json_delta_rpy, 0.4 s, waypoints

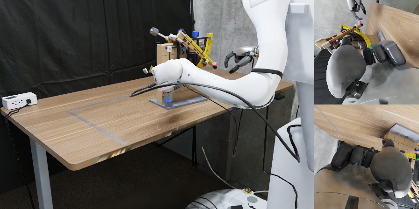R 369 -178 159, 43 -1 -90, -81 43 -39, 37, tips -83 -140 224, -79 -185 225, -38 -138 130, -17 -140 127, 0 -149 119. L 384 150 207, -12 -98 17, 62 -21 -76, 29, tips -56 151 219, -56 191 220, -22 149 125, -2 151 121, 15 158 110. Camera -520 1135 496, 69 -64 -32, -68 -73 0

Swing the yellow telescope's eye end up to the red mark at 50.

{"right": {"position": {"x": 0.0, "y": -0.1, "z": -0.1}, "grip": 0.42, "thumb": {"thumb_x": 0.4, "thumb_y": -0.8, "thumb_z": -0.1}}, "left": {"position": {"x": -0.8, "y": -6.4, "z": 28.1}, "rotation": {"roll": -20.0, "pitch": 12.2, "yaw": -11.4}, "grip": 0.29, "little": {"little_x": 0.0, "little_y": 0.1, "little_z": -0.1}}}
